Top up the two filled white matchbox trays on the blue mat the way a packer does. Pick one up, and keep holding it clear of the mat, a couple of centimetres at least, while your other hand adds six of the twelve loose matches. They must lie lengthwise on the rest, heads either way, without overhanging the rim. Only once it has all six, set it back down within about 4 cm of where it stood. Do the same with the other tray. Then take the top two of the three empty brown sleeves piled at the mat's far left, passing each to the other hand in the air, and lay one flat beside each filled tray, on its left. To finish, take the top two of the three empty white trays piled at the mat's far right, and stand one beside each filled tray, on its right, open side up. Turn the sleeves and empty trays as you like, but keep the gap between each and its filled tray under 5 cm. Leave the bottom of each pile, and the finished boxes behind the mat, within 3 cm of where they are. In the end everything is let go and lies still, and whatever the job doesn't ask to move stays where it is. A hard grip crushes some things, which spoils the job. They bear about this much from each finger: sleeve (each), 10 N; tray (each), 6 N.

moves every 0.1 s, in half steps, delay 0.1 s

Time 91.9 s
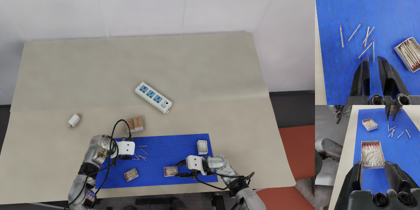C564 R520745301412547493493502600032e576706264 L478751314555583494491499400012e444706272

L510512497500502500500
L511514495
L508518494
L505520494
L505516496
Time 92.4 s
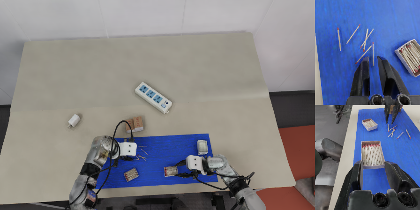C564 R520745301412547493493502600032e576706264 L479753314556583493490499401012e445707272

L498516497
L495516496
L495516496498502501495
L498512497498502501495
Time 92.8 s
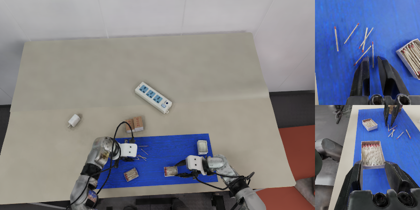C564 R520745301412547493493502600032e576706264 L479755313556583493489499401011e445708272

L498508497498500501495e498492504
L499508498498498501495e497492502
L498510497
L499508496
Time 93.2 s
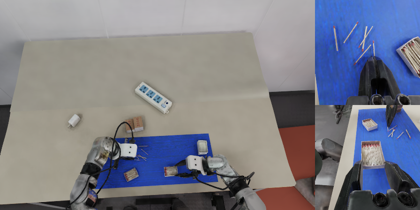C564 R520745301412547493493502600032e576706264 L479755313555583493488499401000e445707273

L499508496
L499508496
L499508496
L499508496
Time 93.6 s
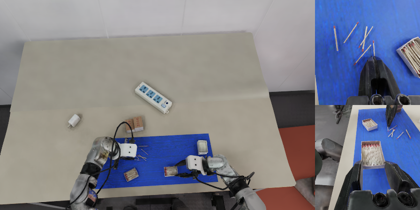C564 R520745301412547493493502600032e576706264 L479755313555583493488499401000e445706273

L499508496
L499508496
L499508496
L499508496
L499508496
L508482497498498501500
L518456497500496500500
L558434492502492499500
L592420494508486497500
L604432493508486497500
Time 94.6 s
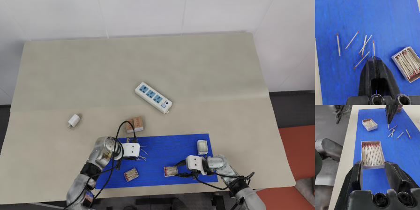C564 R520745301412547493493502600032e576706264 L484750313554584495492499400000e443705273

L593452491505486496500
L583466491505488496500
L556474496503490498500
L546480496504492499500
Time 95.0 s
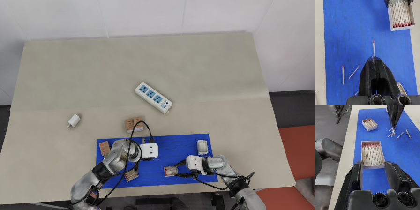C564 R520745301412547493493502600032e576706264 L500743311555584502500502400000e447704276

L542484496504494499500
L544484492505496496500
L535486494505496496500
L529486496505496496500
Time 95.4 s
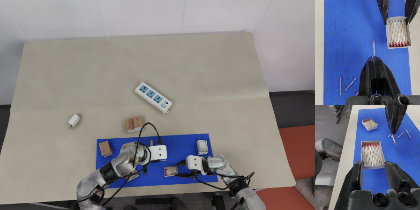C564 R520745301412547493493502600032e576706264 L507742309554584505504503400000e450705278

L523488498
L522488499
L522488499503498498500
L522488499
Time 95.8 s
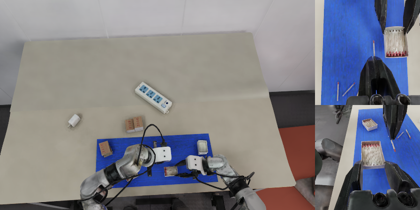C564 R520745301412547493493502600032e576706264 L510742308554584507506504400000e453706278

L522486499
L516486501
L511486502
L507488502
